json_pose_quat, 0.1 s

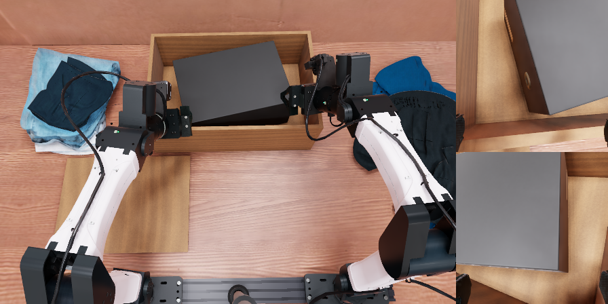R 451 -147 192, 57 41 -71, 30 -91 -29, 91. L 396 170 188, 61 -20 -77, -8 -98 19, 91. Camera 22 33 902, 37 0 -93, -2 -100 -1
{"right": {"position": [0.451, -0.147, 0.192], "rotation": [0.190, -0.919, -0.095, -0.332], "gripper": 0.091}, "left": {"position": [0.396, 0.170, 0.188], "rotation": [0.105, 0.940, -0.007, 0.324], "gripper": 0.091}}

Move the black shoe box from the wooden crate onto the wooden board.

{"right": {"position": [0.499, -0.124, 0.206], "rotation": [0.211, -0.925, -0.135, -0.285]}, "left": {"position": [0.434, 0.141, 0.205], "rotation": [0.166, 0.949, 0.002, 0.267]}}
